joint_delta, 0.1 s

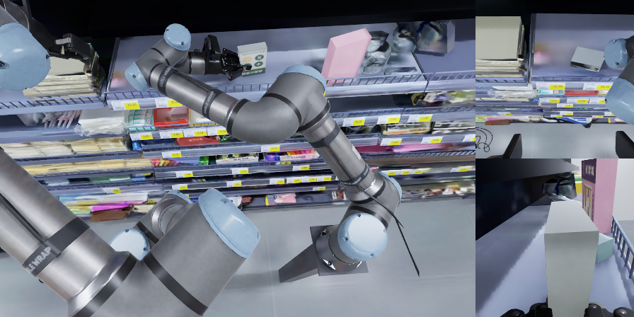R joints -39 -142 -42 -152 43 166, 633 -53 45, 19 -94 -27, -98 -17 -7, 23. L joints -44 -60 -92 -99 70 41, 376 383 324, 46 -1 -89, 2 -100 2, 88. Camera -127 23 764, 46 -2 -89, -6 -100 -1

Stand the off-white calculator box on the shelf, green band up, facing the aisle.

R503510504491498497477
